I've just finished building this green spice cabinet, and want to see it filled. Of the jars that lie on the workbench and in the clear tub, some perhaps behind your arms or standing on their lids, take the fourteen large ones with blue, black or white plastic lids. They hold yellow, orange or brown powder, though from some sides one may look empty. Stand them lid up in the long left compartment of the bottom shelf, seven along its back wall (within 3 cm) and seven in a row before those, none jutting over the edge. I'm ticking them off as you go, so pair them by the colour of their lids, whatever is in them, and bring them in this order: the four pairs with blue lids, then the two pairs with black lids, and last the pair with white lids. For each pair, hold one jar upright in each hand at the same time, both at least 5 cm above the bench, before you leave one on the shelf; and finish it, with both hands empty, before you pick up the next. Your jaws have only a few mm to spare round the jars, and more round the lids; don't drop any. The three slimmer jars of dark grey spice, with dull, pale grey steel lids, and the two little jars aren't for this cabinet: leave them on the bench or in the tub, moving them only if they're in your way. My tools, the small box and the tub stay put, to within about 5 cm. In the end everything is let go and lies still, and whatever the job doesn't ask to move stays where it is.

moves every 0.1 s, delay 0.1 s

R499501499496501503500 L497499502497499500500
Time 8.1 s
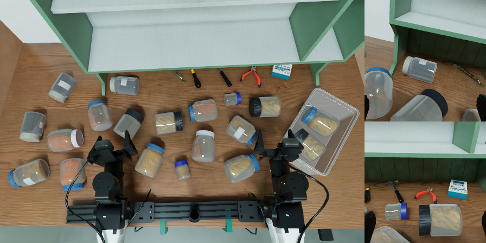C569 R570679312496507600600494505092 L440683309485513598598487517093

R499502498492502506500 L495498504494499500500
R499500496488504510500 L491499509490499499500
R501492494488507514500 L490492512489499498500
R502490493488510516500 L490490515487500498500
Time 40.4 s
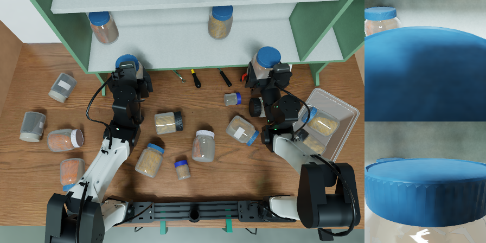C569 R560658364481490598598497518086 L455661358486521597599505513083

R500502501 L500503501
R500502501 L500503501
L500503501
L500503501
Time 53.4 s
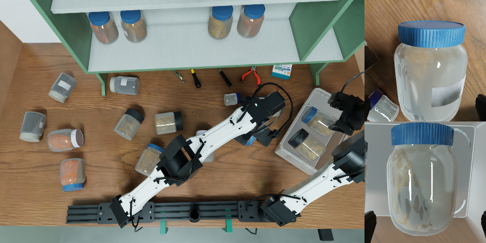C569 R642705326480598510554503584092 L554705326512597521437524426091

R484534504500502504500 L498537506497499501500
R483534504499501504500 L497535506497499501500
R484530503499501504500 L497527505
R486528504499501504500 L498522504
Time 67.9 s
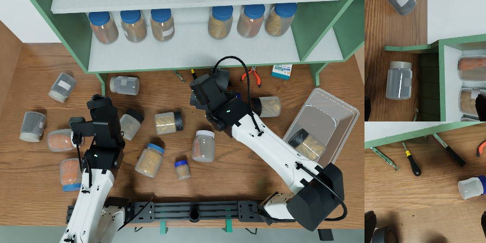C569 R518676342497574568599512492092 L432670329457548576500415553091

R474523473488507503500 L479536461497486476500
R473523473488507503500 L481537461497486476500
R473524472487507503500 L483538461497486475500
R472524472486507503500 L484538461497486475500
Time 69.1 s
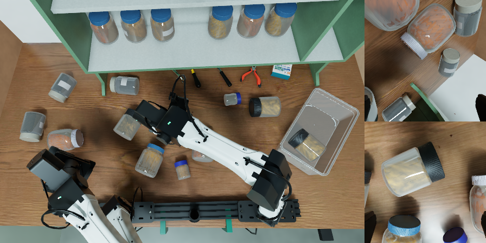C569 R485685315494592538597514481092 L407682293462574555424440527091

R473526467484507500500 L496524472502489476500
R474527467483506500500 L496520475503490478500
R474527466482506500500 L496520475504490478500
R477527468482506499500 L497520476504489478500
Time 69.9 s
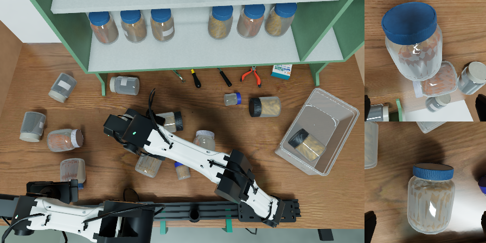C569 R465692298489599513595514472092 L397691274481585549402480496091

R493524481486505497500 L504515490505491483500
R498524484489504496500 L506514496504493487500
R501525487491503495500 L506514501503496490500
R504526489493503495500 L509515504502497492500
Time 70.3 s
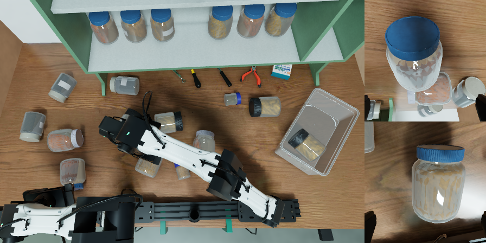C569 R461694295488599504594513468092 L394694271487585551401493487091

R507527492494503494500 L509516504501497493500
R509528493495502493500 L511517505501498493500
R511529492495502492500 L514520506501498491500
R511530492495502492500 L516523506501498490500
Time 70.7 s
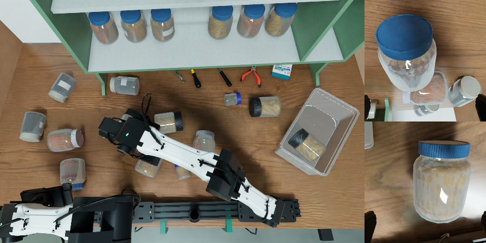C569 R460696294487599503594514468092 L392694271485584551401491486091

R512530492495502492500 L518525506501498490500
R512527492495502492500 L519523505501498490500
R512524492495502493500 L520520503500499490500
R512522492495502493500 L519518502500499490500
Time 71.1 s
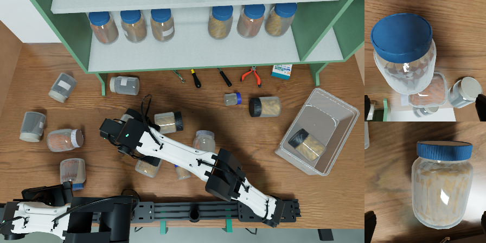C569 R459699294487599502594513468092 L391696273484584552402491485091

R513521492495502493500 L519518502500499490500
R512519492495502493500 L519517502500499490500
R512518493495502493500 L519517502500499490500
R509514494496502495500 L515514501500499492500
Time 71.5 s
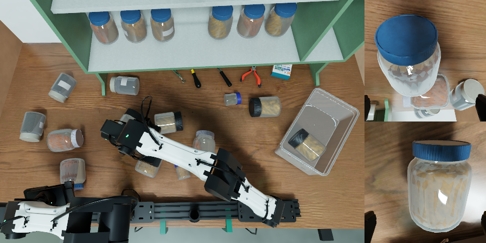C569 R460700294488599501594511467092 L392697273486584552401493485091

R507512496497501496500 L510508500500499495500
R505509497498501497500 L505504500
R502505499 L502502500
R501502500
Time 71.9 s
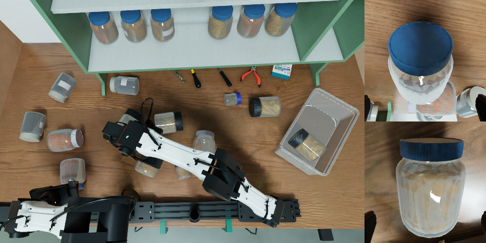C569 R462704292492600499594507466092 L395700273490585552401498484091

hold
hold
hold
R500507502501500500500 L499507505
R499515503 L497514510500501501500
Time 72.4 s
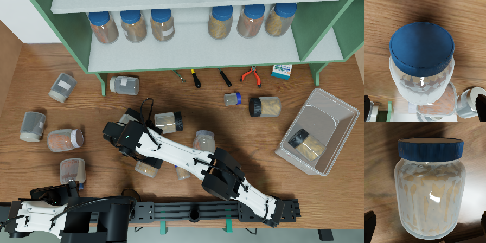C569 R462704292492600498594506465092 L395700273491585552401499484091

R502529502501501498500 L497524515
R503537501501501497500 L497529517501500499500
R504541500501501496500 L498530516
R504540501501500497500 L498528514
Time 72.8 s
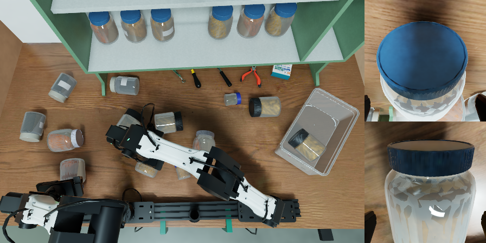C569 R462714292494600498593505465092 L395709279491584553401498487091

R503530501 L498523511
R502521501 L498519509
R501511502 L498511504
R500505502 L498505500
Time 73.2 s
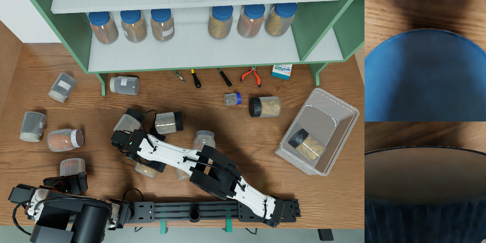C569 R463724292495600497593503464092 L394716283493584554401500487091

R500502502 L498502498
R499501502 L498502498
R499501502 L498502498498499501477
R500501502 L498502498498499501477
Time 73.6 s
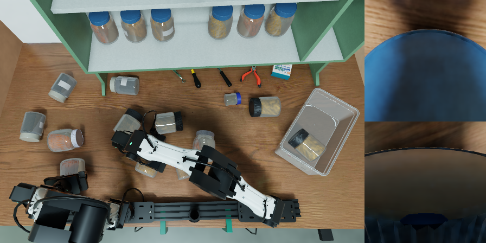C569 R463724292495600498593504464092 L394717284492584554401500486088

L499502498498500500485
L499502499499500501485
R500501501500500500476 L495489497500499502485
R500501500500500500476 L492476495500499504490
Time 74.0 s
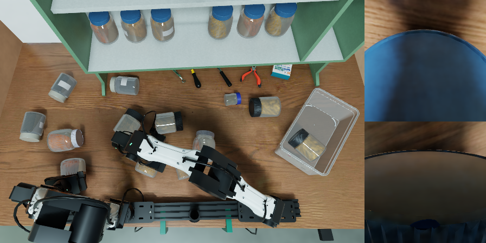C569 R463725293495600499594504465087 L394717284492584554401500486084

R501501500500500499486 L493464497499504509490
R501501500500500499486 L490454502499509515490
R497488501500500501486 L485449509501515522490
R494476502500501504490 L485449514501519525490
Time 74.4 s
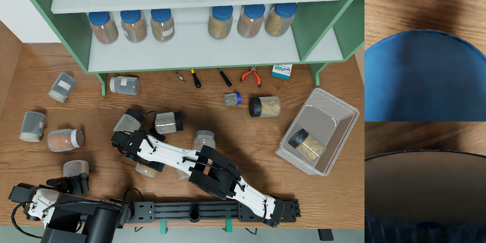C569 R463725293495600499594504465083 L398712281494587548401500488084

R493467503502500504490 L491454517501522524490
R491459505504499506490 L494457518500522524490
R493454509509498506490 L495461520500522524490
R498451511512496505490 L496462521500522524490
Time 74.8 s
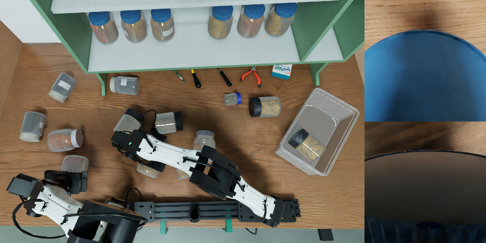C569 R465723292499600499594500465083 L401704284489587547402483509084

R500444515516495506490 L498464521500522523490
R501436519520494508490 L498465522500521523490
R505436522521494507490 L499467523500521523490
R508440524521494506490 L499468524499521522490
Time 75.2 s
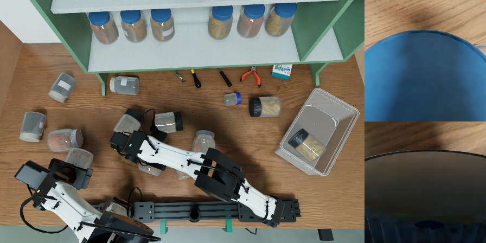C569 R468716295501600510595502468083 L405700289485587547411468532084

R510446526521494505490 L499470525499520522490
R514449528521495504490 L497470526500520523490
R515449529521495504490 L496467528501520524490
R515448529522495504490 L496466528501520524490
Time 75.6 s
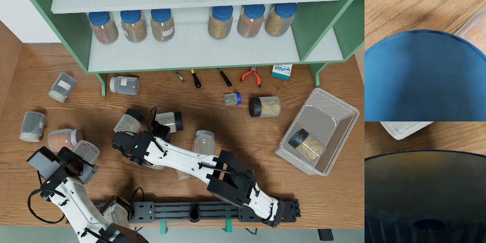C569 R472709300500597526597506475083 L410698295482587546426458553084

R515447529522495504490 L497466530501520524490
R517448531522495503490 L496463532502520525490
R518449533522495502490 L495462533503520525490
R521449535522496502490 L495461533503519525490
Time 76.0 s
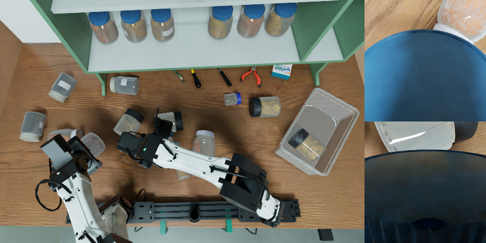C569 R476704306498591541598510482083 L414697302479586547449449569084

R522449537522497501490 L496462534502519525490
R523449537522497501490 L497463534502519525490
R523449537522497501490 L497462535503519525490
R525450535522497500490 L497462535503519525490
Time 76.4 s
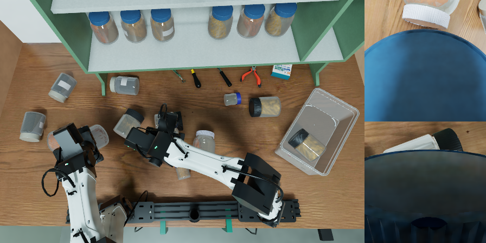C569 R480699314496583555599512489083 L417695309474583550475445580084

R525450535523498499490 L498461536503520525490
R525450535523498498490 L499461536502520525490
R526451535523498498490 L500460536503519525490
R527452535523499497490 L501460537503519525490
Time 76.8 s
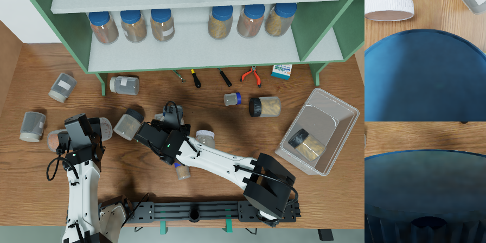C569 R485695323494573569599512495083 L420694317470579553504446584084

R528453535523500496490 L501459537503519525490
R528455535523500496490 L502459537503519525490
R529456534523500495490 L502459537503519525490
R530457533522501494490 L503459537504519525490
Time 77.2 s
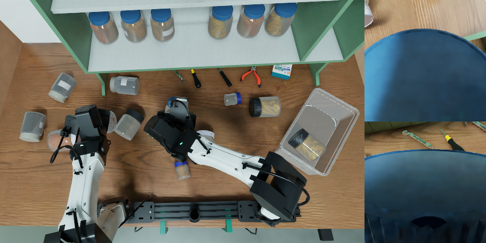C569 R490691334492558581599512501083 L423692325468576557532452582084

R528457531521501493490 L504459537504519525490
R527457529521502494490 L505458536503519524490
R525457527521502494490 L505457536503519524490
R525457526520502494490 L505454537504519525490
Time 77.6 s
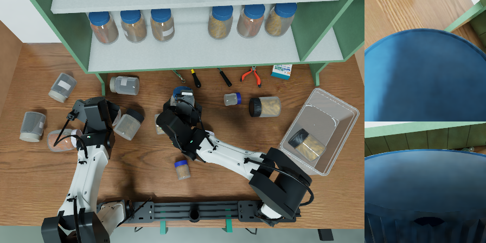C569 R495688344493542590600508504083 L426691332466572561557464574084

R524458525519502493490 L505453536505519525490
R523461525518502493490 L506452535505519525490
R521462524518502492490 L505449534504519525490
R519465524518501491490 L505446534504519525490
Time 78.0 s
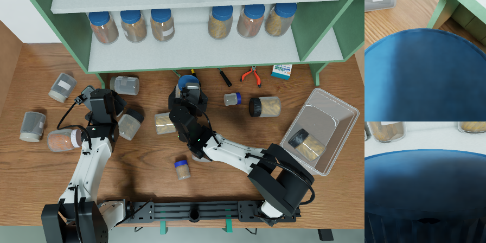C569 R500679352494523597600506505083 L429687340467567566577479560084

R515464521515501491490 L504439533505519525490
R512462518513500491490 L504434532506519525490
R506456514510499494490 L502428528507516521490
R503451511507498497490 L501426524507513516490
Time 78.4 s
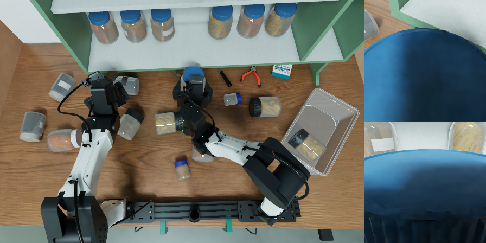C569 R504675358497510599600498503083 L430681347467563570589495546084

R501449509506498501490 L500430519507508510490
R500440508508498505490 L500435516509505506490
R501438507510499508490 L499447512509503504490
R502439505511499509490 L499457509509502503490
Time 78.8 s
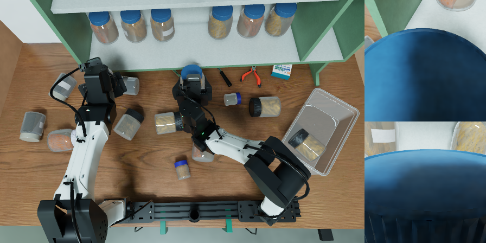C569 R504676360497514599599488505083 L430669351467561572592506538084

R504442505511500509490 L499464508509502502490
R504444504510500509490 L499465508509502502490
R504444504510500509490 L499465508509502502490
R504444504510500509490 L499465508509502502490
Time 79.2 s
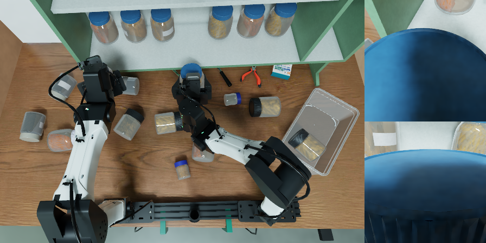C569 R504674360496513599599489505083 L430667351467561572593506537084

R504450503510499508490 L499468507508501502490
R503466501507499506490 L499476504506501501490
R501486500503499502490 L499486501504500501490
L500492499
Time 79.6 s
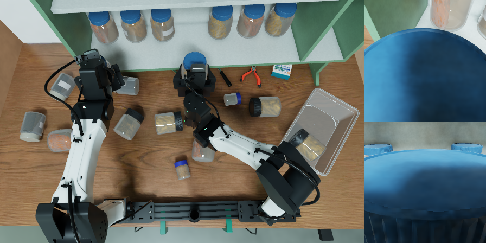C569 R505659361497504600600496503083 L430661354467556576593506536084

R498504500 L500494498
R499504500 L499495498
R499504500 L499496498
R499504500 L500498499
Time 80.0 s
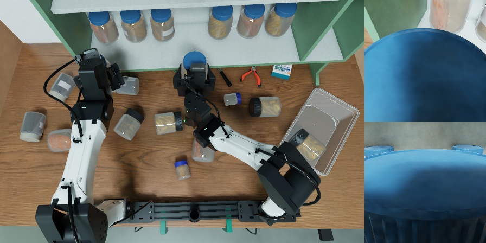C569 R505659361496504600600496504083 L430659354467555577593506536084

R500504500
R500504500
R500504500
R500504500
R500504500
R500503508 L497501504
R499503517 L494501509
R499502530 L494501518
R497501540501500499490 L493504526
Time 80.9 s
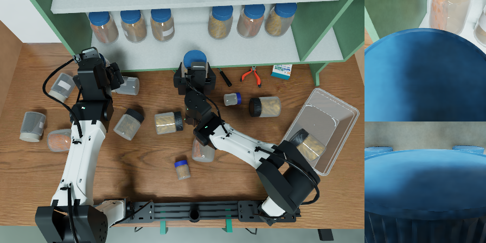C569 R505659364496503600600496504083 L430657354467553578593505536084

R496501543 L492509531497500501490
R495502544 L493512532496500501490
R495501544 L494511532497500500490
R495500544 L494508531
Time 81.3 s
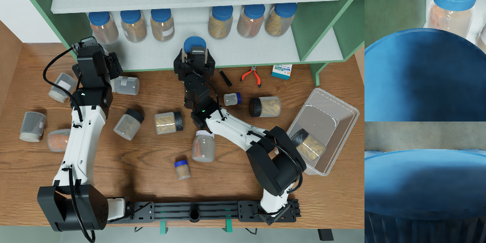C569 R505659378497503600600496503083 L428657364466553578593506537084

R495501544 L494508528
R495501543 L494509526
R495501543 L495512523
R495501543 L495514521497501500490
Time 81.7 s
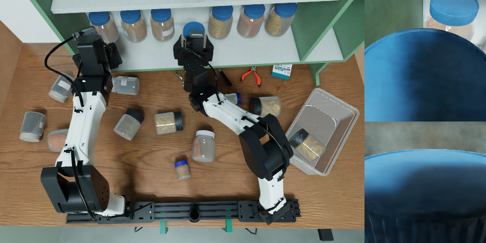C569 R505659392497503600600496503083 L427657372466553578593505537084

R496501541 L496515519497501500490
R496502539 L496515517
R497504533 L497514516
R497505528 L498514514
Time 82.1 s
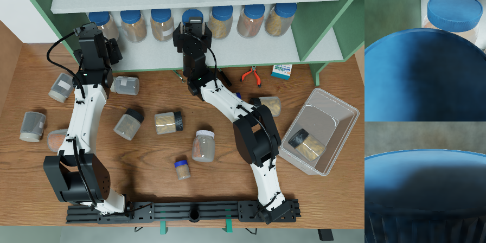C569 R504659405497503600600496503083 L426659377465553577593506537084

R497507523 L499514513
R497507520 L499514512
R498507516 L500514511
R499507514 L501515511
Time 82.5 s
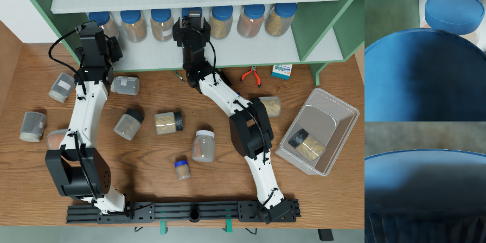C569 R503661412496503600600496504083 L426660379465553577593506537084

R500507512 L501515510
R500507511 L502515510498502499490
R500508510 L501515509498502499490
R499509509 L501515509498502499490
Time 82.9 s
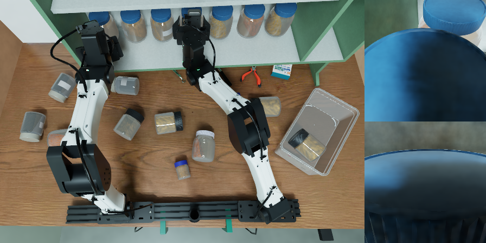C569 R503663415496503600600496504083 L426661381465553578593506537084

R499509509 L501516509497502499490
R500510509 L501518509497502499490
R500508507 L501516508497502499490
R501505505 L501514507498502499490
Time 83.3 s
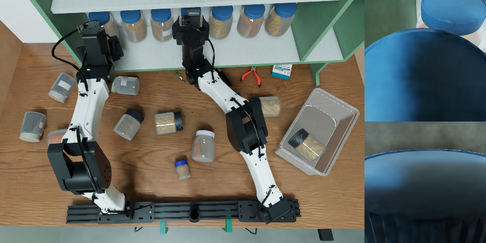C569 R503665417496503600600496504083 L426662382466553578593506537084

R501502504 L501513506498502499490
R500501503 L501513505497502499490
R501501503 L501514504497501499490
R501501503 L501514504497501499490
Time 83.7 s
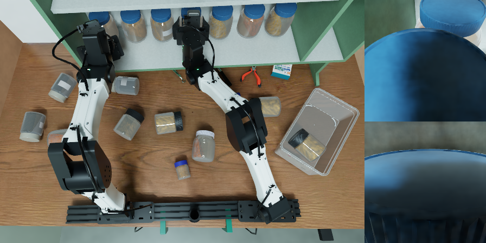C569 R503666417496503600600496505083 L426662383466552578593505537084

R501502503 L500512503497501499490
R501502502 L500508502
R500503501 L500502501
R499502500
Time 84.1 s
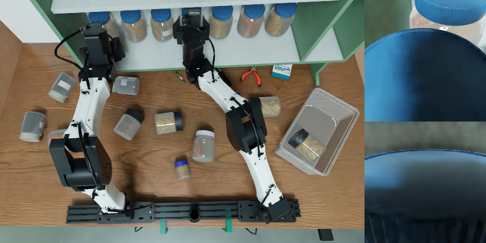C569 R503666418496503600600496504083 L427666384467555577593506536084

L499498500
hold
hold
hold
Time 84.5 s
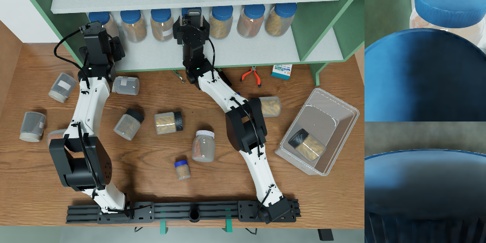C569 R503666418496503600600496504083 L427665384467554577593505536084

hold
R499501500500500500514 L499500500500500500514
R499501500500500500510 L500500500500500500508
R496497490500500500508 L504499493500500500507
R494502480499499500500 L509506485
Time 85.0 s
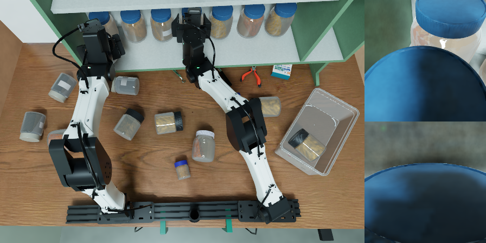C569 R503663418496501600600497504091 L426663384467553578593505536091

R495506468 L512508476497501500500
R495499459 L512509470497500500500
R495493452497498498500 L515511467
R498491449495497495500 L516513465497499500500
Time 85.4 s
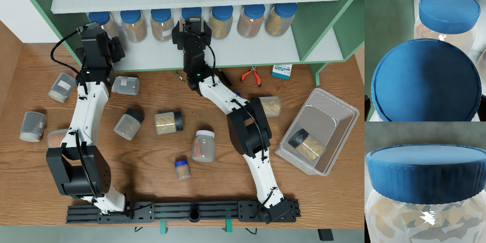C569 R503666411494502600600496506091 L428661379467552579593505536091

R510496452490495490500 L516518463493501500500
R520501455487494486500 L516522462490504500500
R523505458485491484500 L513525463486506501500
R522508459485488483500 L512529464483508501500
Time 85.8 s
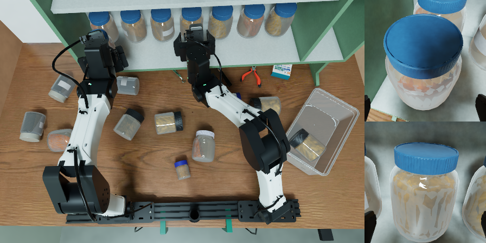C569 R506664396490513599599488512091 L431660369468554578594506534091

R525511463484487482500 L513532468481511501500
R527515465484487482500 L514533470481513501500
R527516466484486482500 L515533472481514501500
R527518466484485482500 L514531473482514501500
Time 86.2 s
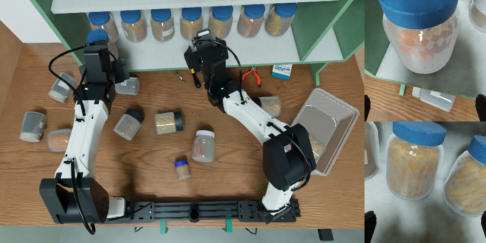C569 R515665384483532593593473526091 L433665360473566570596513524091

R529520467485485482500 L512532474482514500500
R529522467485485482500 L511532474482514500500
R530525467484485481500 L510531474482514500500
R530526467484484481500 L511530475482515500500
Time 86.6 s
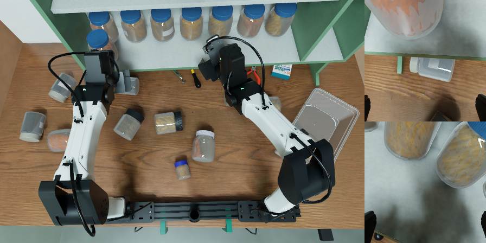C569 R526668375479551584583463543091 L436671352481578560598517510091

R531527468485484481500 L510529476482515500500
R531527469486484482500 L510529477483514500500
R531529469485484482500 L510529480483514500500
R532530469485484482500 L509532480482514500500
